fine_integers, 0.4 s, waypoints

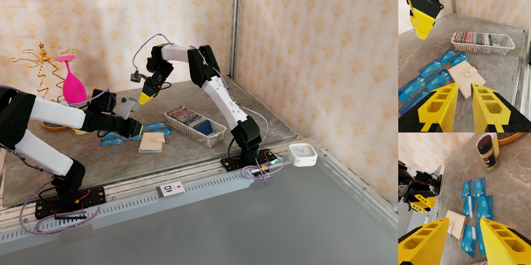R 373 -3 122, -38 72 -57, 81 -4 -59, 52. L 195 56 109, 47 -72 -51, -84 -55 0, 22. Camera -795 183 694, 79 -29 -53, -35 -94 0
37311,-318,12210,-17707,-12848,-1565,5226,19487,5559,10881,20988,-11356,11844,2152

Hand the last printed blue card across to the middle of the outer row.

36259,-1658,14559,-17695,-12982,-1533,5248,19474,5556,10881,20987,-11361,11828,2200
